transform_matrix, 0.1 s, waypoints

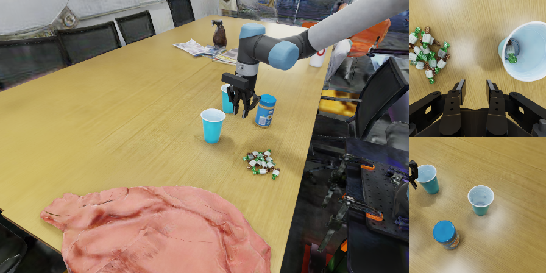R 604 -42 152, 0 0 -100, 100 -9 0, 31. Camera 258 705 628, 45 -67 -59, -81 -58 4
matrix: 0.089 0.996 -0.001 0.604 0.996 -0.089 0.004 -0.042 0.004 -0.001 -1.000 0.152; gripper: 0.031

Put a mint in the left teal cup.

matrix: 0.090 0.996 0.003 0.523 0.996 -0.090 0.000 -0.071 0.001 0.003 -1.000 0.089
